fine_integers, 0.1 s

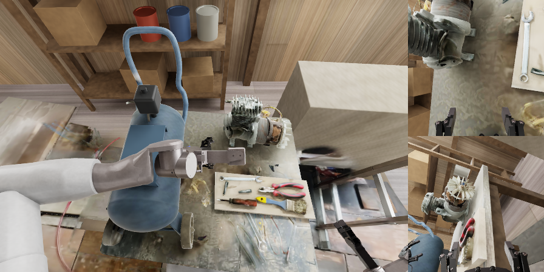R 246 -482 40, 93 36 -10, 4 -34 -94, 70. L 459 -8 199, 50 -35 -80, -86 -4 -52, 70. Camera 145 3 800, 54 3 -84, 2 -100 -2
24568,-48195,4001,-16373,7567,-11442,7020,45940,-832,19946,-19612,20809,-9410,7020

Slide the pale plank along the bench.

24583,-48265,3885,-16039,7865,-11389,7020,45876,-1060,18842,-19023,20923,-8989,7020
